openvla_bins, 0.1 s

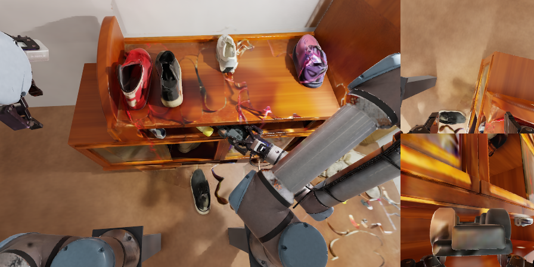R 161 -9 934, -74 -51 43, -66 68 -33, 72. L -382 -55 486, -6 42 90, -28 -88 39, 87. Camera 1420, 2 -41 -91

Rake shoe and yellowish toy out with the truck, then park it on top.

127 128 128 128 127 127 94 128 128 128 128 128 128 255
